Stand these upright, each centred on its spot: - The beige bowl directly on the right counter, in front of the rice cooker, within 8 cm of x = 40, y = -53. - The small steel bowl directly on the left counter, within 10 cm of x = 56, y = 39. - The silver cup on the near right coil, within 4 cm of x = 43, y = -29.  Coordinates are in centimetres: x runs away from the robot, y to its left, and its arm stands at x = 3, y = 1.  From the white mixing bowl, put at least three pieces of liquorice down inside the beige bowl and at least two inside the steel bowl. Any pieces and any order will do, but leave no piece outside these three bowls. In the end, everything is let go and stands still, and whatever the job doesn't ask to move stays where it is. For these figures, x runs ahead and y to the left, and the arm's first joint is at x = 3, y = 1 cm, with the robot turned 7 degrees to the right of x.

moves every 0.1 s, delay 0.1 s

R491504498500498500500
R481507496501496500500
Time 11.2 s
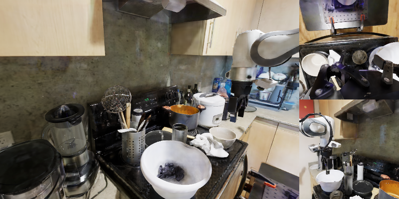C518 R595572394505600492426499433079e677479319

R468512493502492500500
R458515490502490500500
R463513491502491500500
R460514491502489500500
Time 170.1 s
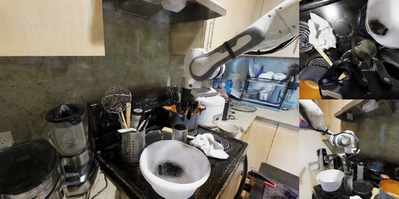C518 R551588429500600500415500448036e634475356

hold
hold
hold
R501509501
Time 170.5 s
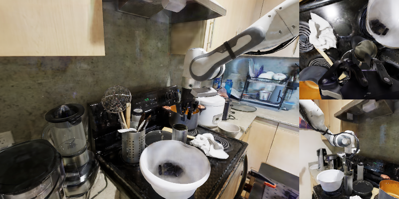C518 R551588429500600500414500448036e634475356

R502518501
R503527502
R503533503
R501531502
R500528501
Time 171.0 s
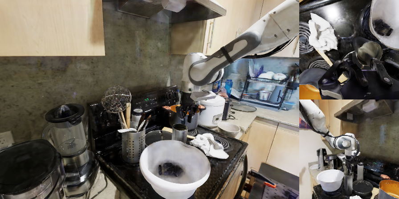C518 R553595430503600500414503449036e631476357

R498521500500499503500
R498516499499499504500
R497511499499499504500
R497508498499499505500
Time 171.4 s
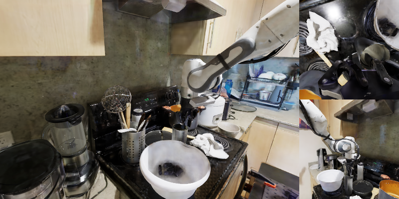C518 R553600430504600501414504449036e628477358

R497506498499499505464
R497504498499499505464
R497504498499499504467
R497503498499499504476
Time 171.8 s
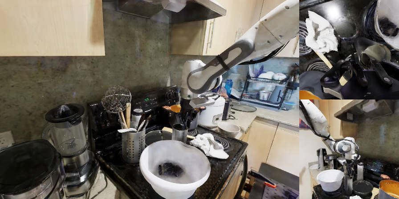C518 R553601430504600501414504448012e628477359

R498503498499499504484
R498503498499499504492
R498504498499499504492
R498504498499499504492
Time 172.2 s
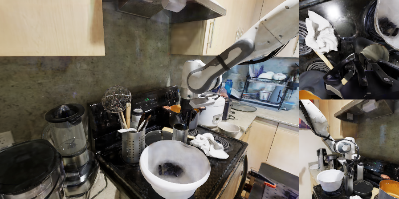C518 R553601430503600501414503448008e628477359

R498504498499499504492
R498504498499499504492
R498504498499499504492
R499504498499500503492
R500499497
R501494497
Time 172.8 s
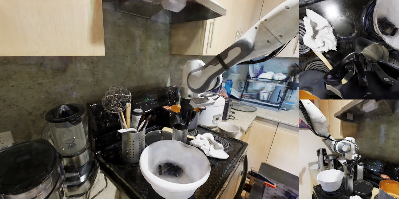C518 R552600431501600500415501448008e628477359

R501484497
R501475497
R501468497
R502463497
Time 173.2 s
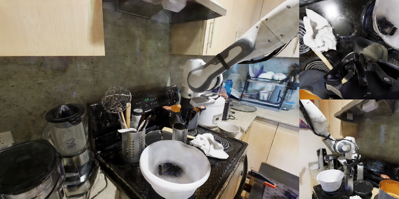C518 R552598430500600500415500448007e629476358

R502467497
R502474499
R503481499
R503486500
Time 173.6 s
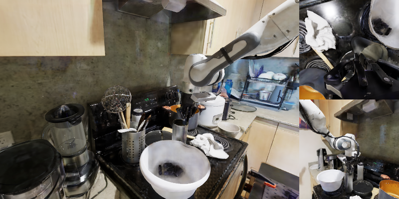C518 R552593430499600499415498448007e632476357

R503487500
R503487500
R503487501
R503487501
R503487501
R503487501
R503487501
R503488501
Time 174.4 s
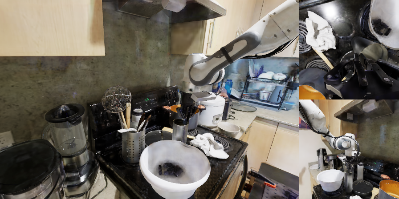C518 R552592430500600499415500448007e633475357

R502491500
R501495499
R501498499
hold
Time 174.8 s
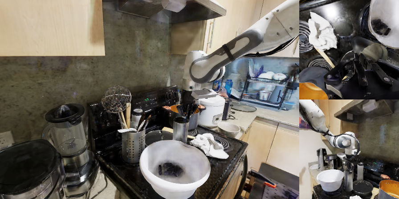C518 R552590430500600500415500448007e633475356

hold
hold
hold
hold
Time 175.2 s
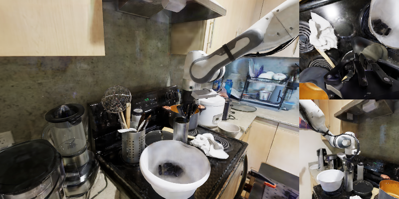C518 R553590430501600500414500448007e634475356

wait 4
R506493504
R511486507
R519475513
R526466518
R536460524
R544457528
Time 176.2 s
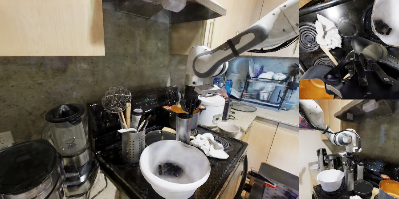C518 R561580435501600500414501450007e640474355

R546465528
R545474526
R541482523500497501493
R526491515500497501493
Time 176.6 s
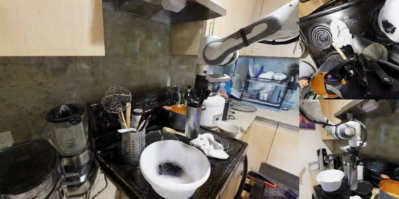C518 R574572442501600500413501450007e647473353

R526496515499497501493
R529499516499497501493
R537500520499497501493
R529500516500497501493
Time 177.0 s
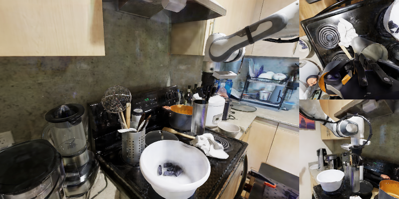C518 R583570447501600500413501450007e650472353

R530501516500497501493
R531503516500497501493
R537505518500497501493
R529505514500497501493
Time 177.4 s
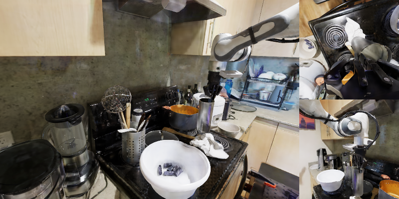C518 R595570453501600500413501450007e652472353

R530506514500497501493
R531508515500497501493
R536510517500497501493
R528509514500497501493
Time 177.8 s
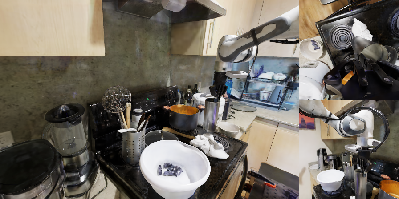C518 R604571457501600499413501450007e654473353

R528514515501497501493
R527520517501497501493
R527524518501497501493
R526533520501497501493
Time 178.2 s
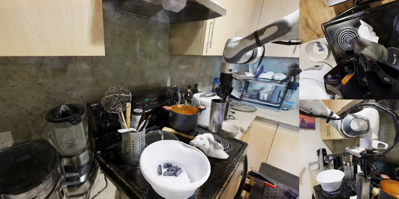C518 R613574460501600498413500450007e654473354

R523538520502497501493
R515536517501498501493
R510536515
R505533513501498503493
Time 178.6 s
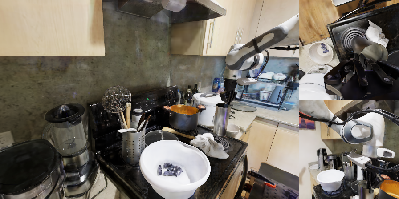C518 R621584463503600498414501449007e652473357

R503530513502498503493
R502527512502499503493
R501524511501499503493
R500520510501499503493
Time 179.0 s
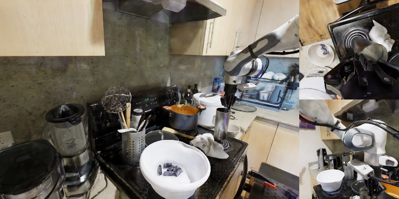C518 R623589464502600498414501449007e649474360

R499517509502499502493
R499515509502499502493
R498515508502499503493
R498513508502499503493
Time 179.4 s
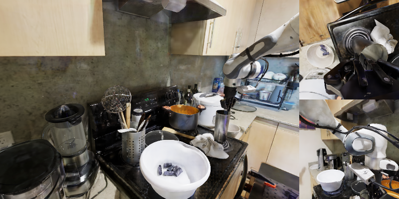C518 R623593464503600498414501449007e647474361

R498513508502499503493
R498513508502499503493
R498511508501499503493
R499510508
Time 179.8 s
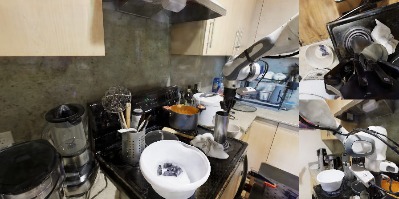C518 R623595464502600498414501449007e646474362

R499508508502499502540
R499506508502499502540
R499506508502500502539
R499506507502499502531
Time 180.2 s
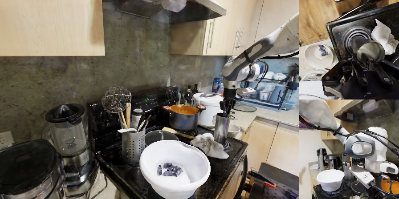C518 R623595464502600498414501448029e646475362

R499506507502499502523
R499506507502499502515
R499506507501499502507
R499506507
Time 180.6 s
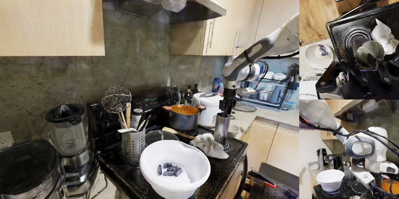C518 R623595465501600499414501448049e646475362

R499506506
R500506506
R500506506
R500506506
R499506506
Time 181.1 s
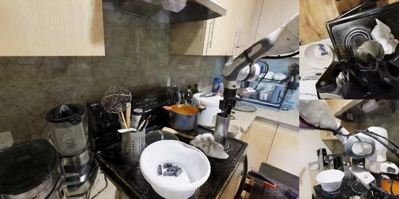C518 R623595465500600499415500448048e646475363

R500506505
R500505504
R499503503
R499501503
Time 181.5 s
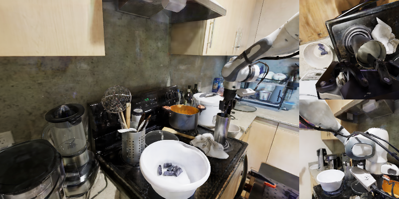C518 R623596466500600499415500448048e645475363

R499501503
R499501503
R499501502
R499501502
R499501502
R499501502
R499501502
R499501502
R499501502
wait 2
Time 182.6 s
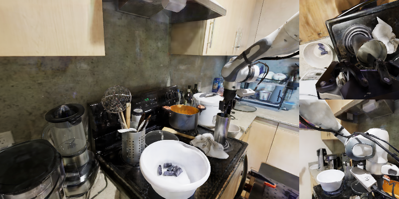C518 R623597466500600499415500448048e644475364

hold
hold
hold
R499492500
R500484500
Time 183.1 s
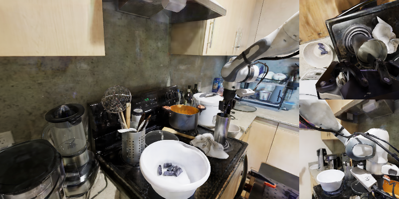C518 R623596467500600500415500448048e644475363

R500472499
R501462496
R502453493499501500531
R504447492499501499531
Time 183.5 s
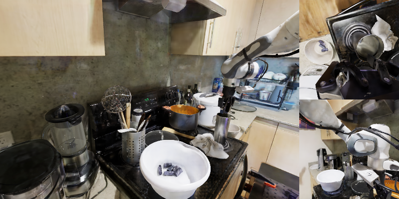C518 R621588468499600500415499447055e647474361

R505449491500501499528
R506453491500501498520
R506468490499502498512
R506481490499502497500
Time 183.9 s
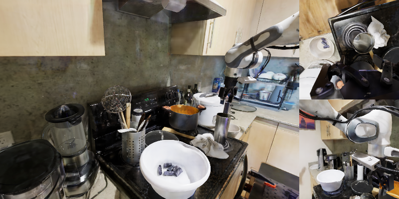C518 R621576468497600501415498447079e651473358

R506491491499502497500
R505495492499501496500
R505496492499501496500
R505496492499501496500
R506495493499501497500
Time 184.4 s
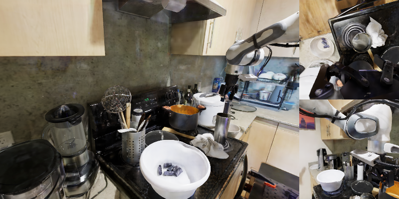C518 R621575468497600500415498447079e652473357

R506495493499501497500
R506495493499501497500
R506495493499501497500
R506495493499501497500
R505495494500501497500
R503496496
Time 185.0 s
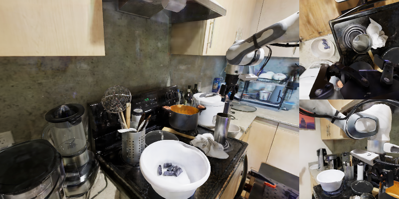C518 R622574467500600500415499447079e653473357

R502497497
R501499497
R501500497
R501501497
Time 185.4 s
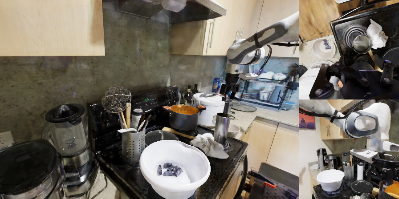C518 R622574467500600500415500448079e653473356

R501501497
R501501497
R501501497
R501501497
R501501498
R501501498
R501501498
R501501499
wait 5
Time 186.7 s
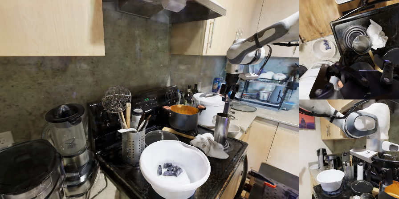C518 R623574466500600500415500448079e654473356

hold
hold
hold
hold
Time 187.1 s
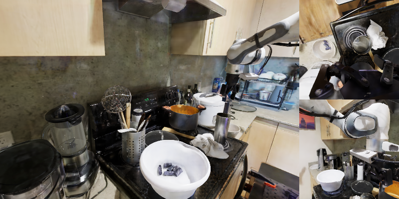C518 R623574466500600500415500448079e654473356

hold
hold
hold
hold
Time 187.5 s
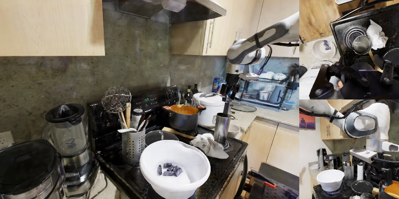C518 R623574466500600500415500448079e654473356

done
